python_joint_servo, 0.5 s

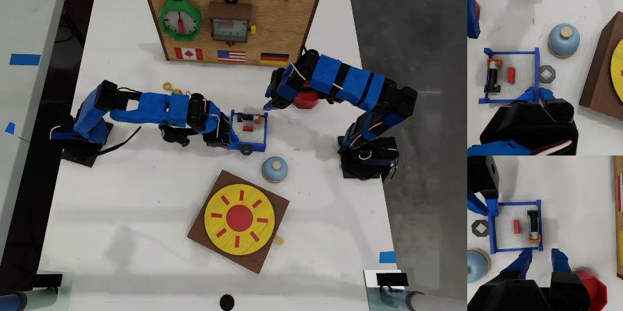R joints 25 -11 9 72 -70, 85 -98 102, 12 32 -94, 99 -6 10, 22. L joints -13 43 -37 55 -89, -8 -28 38, 0 -48 -88, -100 2 -1, 6. Camera -258 -45 623, 37 2 -93, 7 -100 0
right.servo_j([0.431, -0.184, 0.150, 1.263, -1.215])
right.gripper.move(0.022)
left.servo_j([-0.233, 0.750, -0.637, 0.961, -1.548])
left.gripper.move(0.006)

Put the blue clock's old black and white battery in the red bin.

left.servo_j([-0.233, 0.772, -0.648, 0.936, -1.549])
left.gripper.move(0.000)
